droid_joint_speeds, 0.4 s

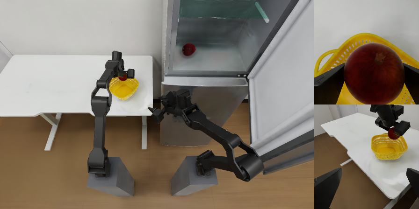R joints 29 70 36 8 -25 -4, 288 -11 278, 52 76 -39, 79 -60 -11, 86. L joints -4 147 128 -39 1 0, 618 211 129, 53 -4 -85, -7 -100 0, 66. Camera -161 8 964, 54 -3 -84, -2 -100 3

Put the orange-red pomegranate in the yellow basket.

[0.00, 0.00, 0.00, 0.00, 0.00, 0.00, 0.00, 0.00, 0.09, 0.00, 0.05, 0.00, 0.01, 0.32]
